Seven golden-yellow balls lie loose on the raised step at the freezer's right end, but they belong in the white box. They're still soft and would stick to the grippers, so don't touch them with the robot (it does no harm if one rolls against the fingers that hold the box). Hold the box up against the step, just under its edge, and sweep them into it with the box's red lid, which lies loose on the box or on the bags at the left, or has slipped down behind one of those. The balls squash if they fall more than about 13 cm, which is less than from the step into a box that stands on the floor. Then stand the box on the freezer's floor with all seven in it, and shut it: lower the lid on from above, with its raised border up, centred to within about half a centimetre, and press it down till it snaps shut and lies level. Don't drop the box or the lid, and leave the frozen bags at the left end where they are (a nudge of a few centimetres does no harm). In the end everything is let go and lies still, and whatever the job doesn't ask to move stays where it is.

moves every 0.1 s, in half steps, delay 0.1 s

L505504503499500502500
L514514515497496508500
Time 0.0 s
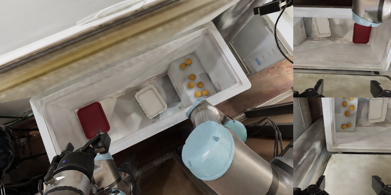C579 R603624354479587545410501457088 L454623242482587545410503457088

L529534529493494517500
L542560548488490528500
L551592567482486541500
L552626584477482552500
L541664593471478560500
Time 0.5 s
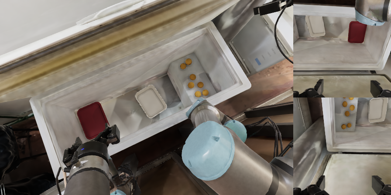C579 R603624354479587545410501457088 L459629247471587540412492454088

L520700598465476566500
L490730593458474568500
L481686567467480552500
L452702552461480553500
L426714534457480553500
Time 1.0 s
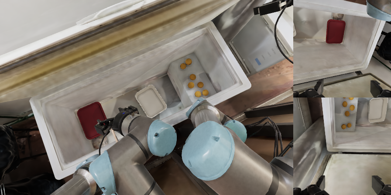C579 R603624354479587545410501457088 L462657261440578520426457449088

L398734515451478554500
L412686505461482543500
L395686484457482541500
L386676466457484538500
L377672450455484537500
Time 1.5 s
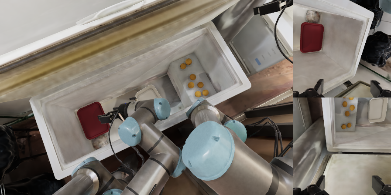C579 R603624354479587545410501457088 L450687264422562498445430455088

L376660440456484536500
L390632437463486530500
L413598446471490521500
L444562462481494514500
L465536476488496507500
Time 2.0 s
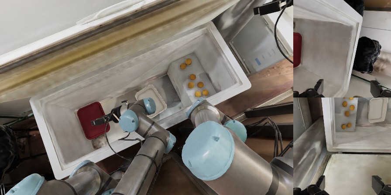C579 R603624354479587545410501457088 L433709256413546481461414467088

L482518488495498504500
L490508493
L495504497
hold
hold
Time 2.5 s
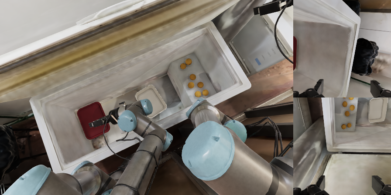C579 R603624354479587545410501457088 L430712254413543478464412470088

hold
L502502504
L507506514499500502500
L513516531496498502500
L522528553495498504500
L527544574494496505500
L532564595493496507500
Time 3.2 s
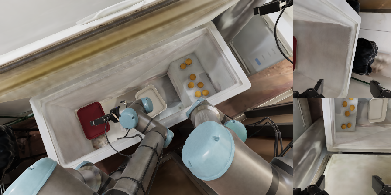C579 R603624354479587545410501457088 L431714257412542477465411471088

L534588610491496506500
L535614623490496508500
L529642631489496509500
L523672634486494510500
L512702629486494510500
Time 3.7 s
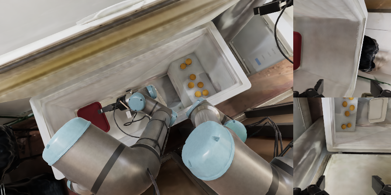C579 R603624354479587545410501457088 L436728273411537473470408474088

L499732618486494510500
L495686586488496507500
L484706574488496507500
L472724559487494508500
L460756545486494510500
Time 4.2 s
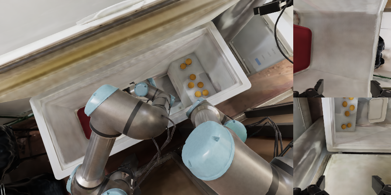C579 R603624354479587545410501457088 L436758289410531468475405480088

L464708531488496507500
L455724513488496507500
L446734494488496507500
L434754477487494505500
L446702476489496505500
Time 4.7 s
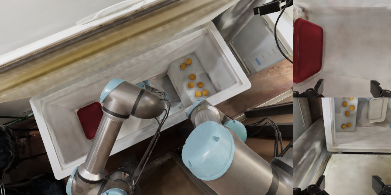C579 R603624354479587545410501457088 L429792293410525464479403486088

L441704462489496505500
L438698448489496505500
L435700436489496505500
L433692428489496505500
L439672427491496503500
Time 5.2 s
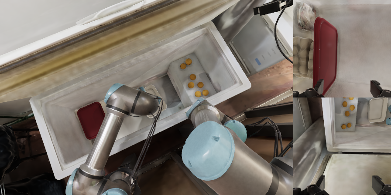C579 R603624354479587545410501457088 L420824287410520461482402491088

L449640433492498502500
L462602450494498501500
L476566467
L488538482
L496518492
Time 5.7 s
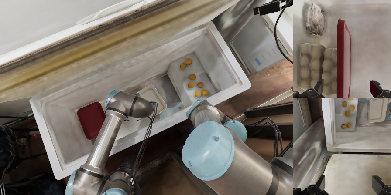C579 R603624354479587545410501457088 L413844277410517459484401495088

L498508499
hold
hold
hold
hold
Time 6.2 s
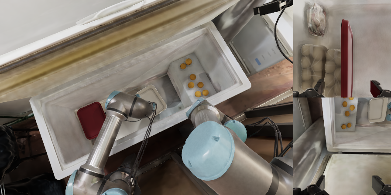C579 R603624354479587545410501457088 L412846277411517459484401495088

hold
hold
L491500496500500500475
L484502492500500500475
L476504489500500500475
L473506486
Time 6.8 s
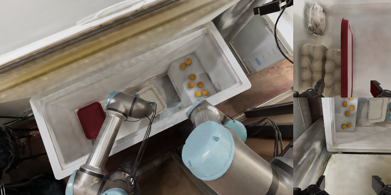C579 R603624354479587545410501457088 L411846277411517459484401495082

L473506486502500501487
L475506488
L476506486
L477506487
L479504488
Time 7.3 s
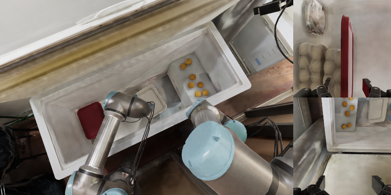C579 R603624354479587545410501457088 L408846275411517459484401494063

L482504488
L483504489
L485504490
L487504491
L488504492
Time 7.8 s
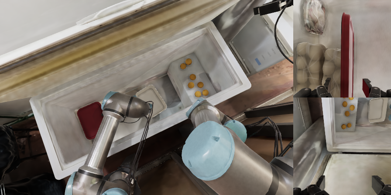C579 R603624354479587545410501457088 L405847274410517459484401494063

L488504492
L490502493
L490502493
L491502492
L491502492
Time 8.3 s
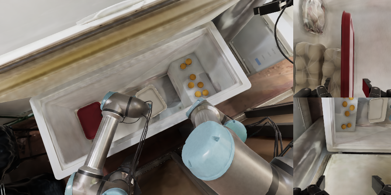C579 R603624354479587545410501457088 L404847273410517459484401494063

L491502492
L491502492
L490502493
L492502494
L492504494
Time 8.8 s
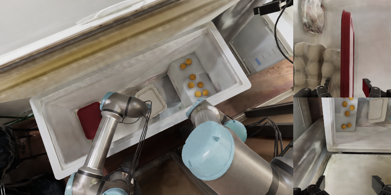C579 R603624354479587545410501457088 L403847273410517459484401494063

L492504494
L495502494
L496502495
L496502495
L498502496
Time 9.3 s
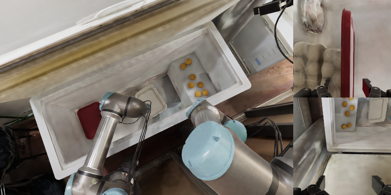C579 R603624354479587545410501457088 L402848272410517459484401494063

L498500496
hold
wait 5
L502500501502500501460
L502500501502500501460
L502500501502500501460
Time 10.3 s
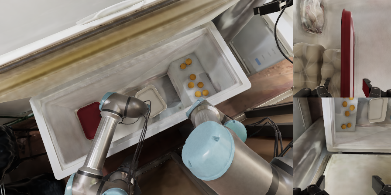C579 R603624354479587545410501457088 L401848272410517459484401494063

hold
L502500501500500500460
L499500502500500500465
L500500500500500500478
L500500500500500500478
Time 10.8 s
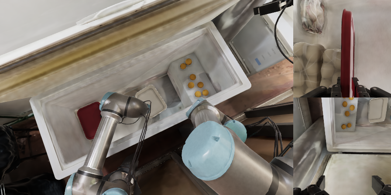C579 R603624354479587545410501457088 L401848272410517459485401494020

L500488500500500500483
L500476500500500500483
L504444501501498498483
L509416504502496497490
L526384508507490490490
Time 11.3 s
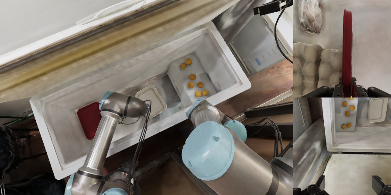C579 R603624354479587545410501457088 L401845272410517459485401494015

L541362511510484485486
L558348515516478477488
L572342518519472472488
L584340519524468468488
L568378515518474474490
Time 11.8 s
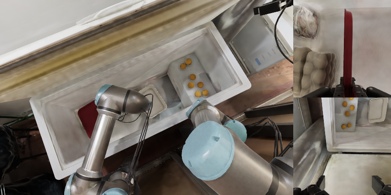C579 R603624354479587545410501457088 L408825274416527452477404486012

L570378514519472472490
L568386515519474472490
L568384515519472472490
L559398513519476476490
L548416511515480481490
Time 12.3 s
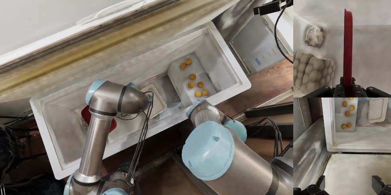C579 R603624354479587545410501457088 L419807276429544445467410472012

L533442505509486487490
L519464504506492492490
L511480502503496495490
L504488501
L502494501
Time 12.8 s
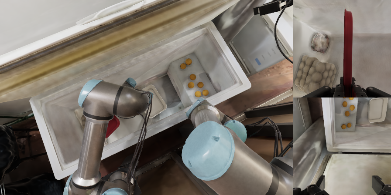C579 R603624354479587545410501457088 L424799277436551442463414465012

L500496500
hold
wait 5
L504502498501498498490
L512506493508490496490
L525512488516478491490
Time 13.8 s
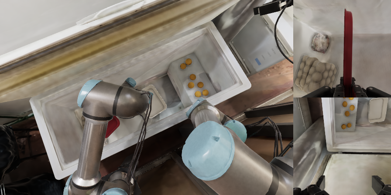C579 R603624354479587545410501457088 L424798277437552442462414464012

L543518483527464485490
L563522482539450478490
L584524487549438471490
L605520499556426463490
L625508512560416454490
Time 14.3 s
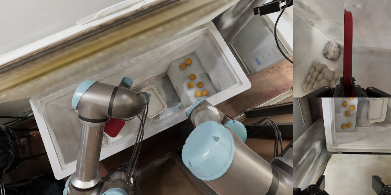C579 R603624354479587545410501457088 L431801275454566440464425445012

L640490532563410446490
L652466550565408440490
L658434566565408433490
L659400579562410426490
L653364585561416421490
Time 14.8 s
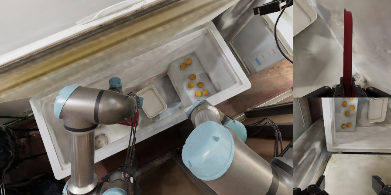C579 R603624354479587545410501457088 L452799279501590456482457411012

L643332585558424418490
L630308576553434418490
L613290562548444419490
L595286545545454424490
L577292528538464429490
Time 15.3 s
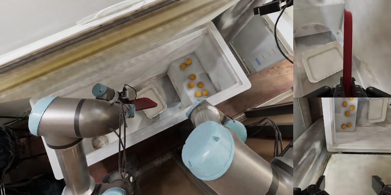C579 R603624354479587545410501457088 L473775291549587493508488401012

L560310514533474440490
L544340503527482450490
L531380497519488465490
L518422495511492476490
L511454495506496487490
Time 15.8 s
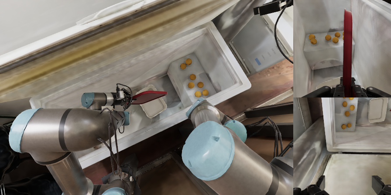C579 R603624354479587545410501457088 L482749294572568515520500402012

L506476499503498492490
L503488499
L502494501
hold
hold
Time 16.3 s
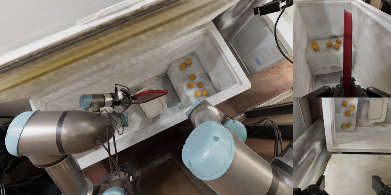C579 R603624354479587545410501457088 L483745294575564517522501402012

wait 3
R495512504500496500500
R475546515499484502500
R444598525499468502500
R401662535499446504500
R356726530498426506500
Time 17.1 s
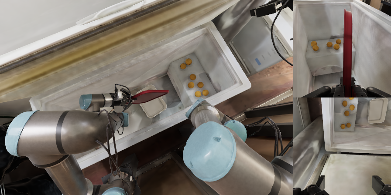C579 R600629355476587544413500451088 L483745294575564517522500402012

R373692523499438504500
R336730500500424507500
R373672491501444506500
R330714462502430508500
R368664463501446506500
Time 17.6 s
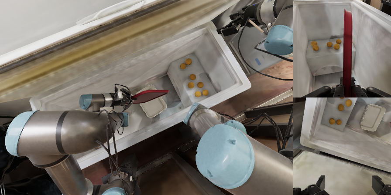C579 R580659358460586532434498425088 L483745294575564517522501402012

R322708424502430508500
R361660434503446507500
R323698387502430511500
R364650405502446508500
R333678355502432511500
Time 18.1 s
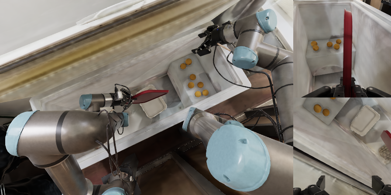C579 R557687349449584519462497408088 L483745294575564517522501402012

R372634382502448508500
R353652335504438512500
R391612368503452509500
R379622330504446512500
R383618309503444514500
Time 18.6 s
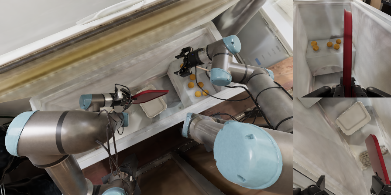C579 R536709329441581503491497400088 L483745294575564517522501402012

R408592343502454511500
R419582346502458511500
R442558379502468508500
R462540414501478506500
R477524445501486503500
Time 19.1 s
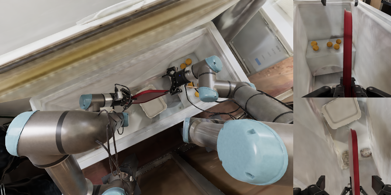C579 R522722306438578490515499401088 L483745294575564517522501402012

R487514469499492502500
R494506484
R497504491
R499502494
R498502496
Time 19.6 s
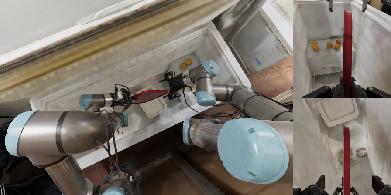C579 R520725301437577487519499402088 L483745294575564517522501402012

hold
hold
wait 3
R498504503
R488518504
R474536502
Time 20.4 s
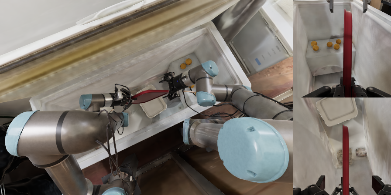C579 R520725301437577487519499402088 L483745294575564517522501402012

R462552499
R456558494
R460552492
R471538493
R482522495
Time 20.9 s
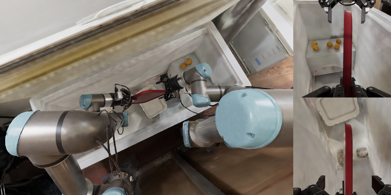C579 R515732301437577487519499402088 L483745294575564517522501402012

R491512496
R495506497
hold
hold
R500500500500500500460
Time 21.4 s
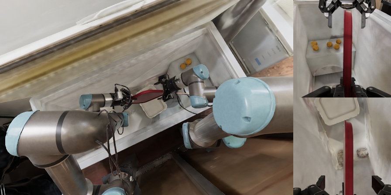C579 R513734300437577487519499402088 L483745294575564517522501402012

R500500500500500500460
R500498500500500500460
hold
R500498500500500500460
R500498500500500500460
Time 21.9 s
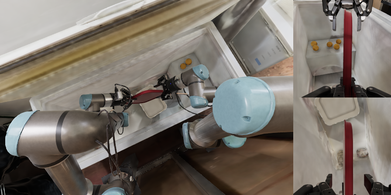C579 R513734300437577487519499402057 L483745294575564517522501402012

R501498503502500501460
R501498503502500501460
R501498503502500501460
R501500503500500500471
R500500500500500500485
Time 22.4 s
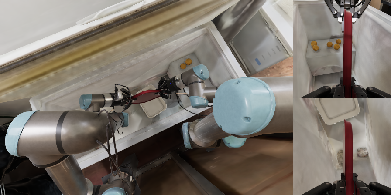C579 R513734300437577487519499402014 L483745294575564517522501402012

R500500500500500500488
R500500500500500500488
R500500500500500500488
L501500498500500500525
L501500498500500500525
L500500500500500500525
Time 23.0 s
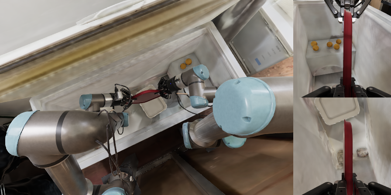C579 R513734300437577487519499402012 L483745294575564517522501402012

L500500500500500500525
L500500500500500500518
hold
hold
hold
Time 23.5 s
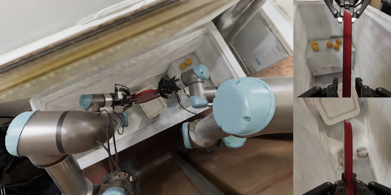C579 R513734300437577487519499402012 L483745294575564517522501402037

L487490498
L461468493
L437446486
L431440484
L444450486
L463466490
L480480494
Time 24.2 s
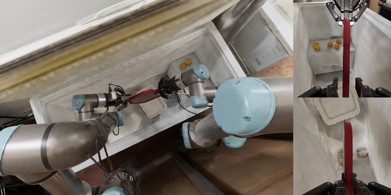C579 R513734300437577487519499402012 L475739292575564517522500402037

L491490496
L496494499
hold
hold
hold
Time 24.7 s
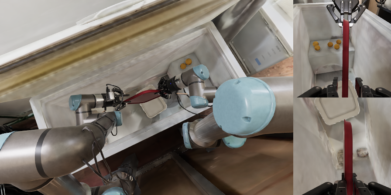C579 R513734300437577487519499402012 L473737291575564517522500402037

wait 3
R507502507499502497490
R528506526497512491490
R562512554495526479490
R603516587492542466490
R650518614488562453490
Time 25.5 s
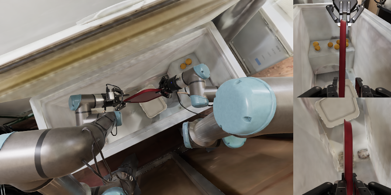C579 R516734303439579489515497401012 L473737291575564517522501402037

R697514634486580442490
R740504644486596435490
R699500613489578449490
R724488609490588447490
R746474597492596444490
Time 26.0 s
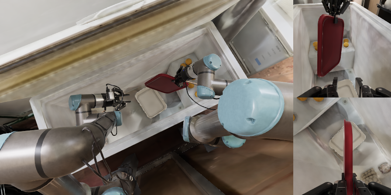C579 R543736321462593502475492404012 L473737292575564517522501402037

R700476573494576455490
R724464565495586451490
R737452553497592452490
R751440540499598448490
R699450527500578461490
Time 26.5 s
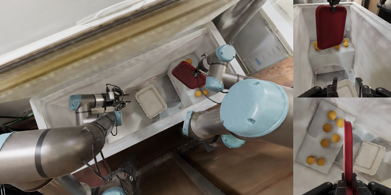C579 R577732333490599510434501424012 L473737292575564517522501402037

R686446515501572462490
R658450506503560468490
R625458501501548474490
R588470499501534481490
R553480500501522488490
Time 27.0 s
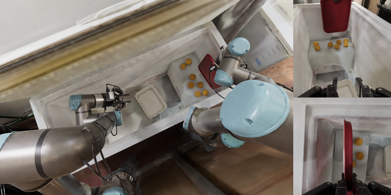C579 R604725335513599510413516453012 L473737292575564517522501402037

R529490500502512494490
R514494500501506498490
R507496500
R504498501
hold
